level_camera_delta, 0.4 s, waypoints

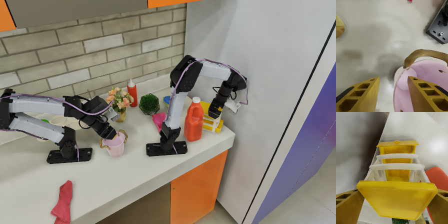R 253 733 921, -15 97 19, -45 10 -89, 94. L -269 766 779, 46 85 25, 64 -13 -76, 46. Camera 848, 0 63 78, 100 -1 0

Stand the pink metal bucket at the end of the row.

R497507499494499503501 L500500500500500500501
